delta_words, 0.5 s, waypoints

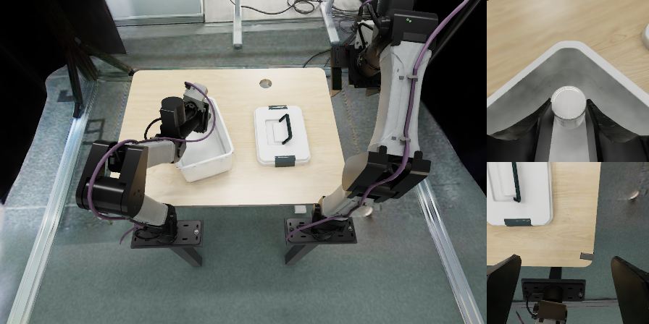R 272 531 486, -2 88 47, 100 1 2, 87. L -129 732 569, 38 33 87, 91 5 -41, 30. Camera 838, 0 88 47, 100 0 0

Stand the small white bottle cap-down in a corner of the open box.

R right 0 open 1 L right 7 down 26 away 15 tipnear 3 cw 1 tipleft 1 close 11
